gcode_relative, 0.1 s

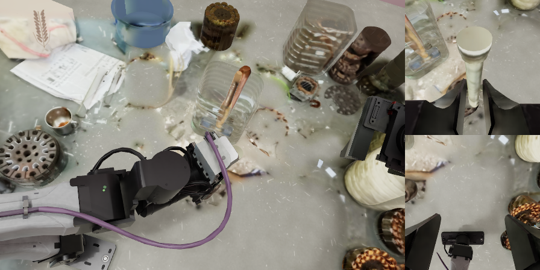R 279 -282 314, 48 -1 -88, -2 -100 1, 86. L 218 -36 201, 71 -65 -28, -68 -73 0, 22. Camera 0 17 709, 49 0 -87, 27 -95 15

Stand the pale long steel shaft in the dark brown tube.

T1 G91 G1 X0.0 Y0.0 Z0.0 A0.0 B0.0 C0.0 S86.9
T2 G91 G1 X4.0 Y6.3 Z-3.9 A-0.9 B-1.2 C1.1 S0.0
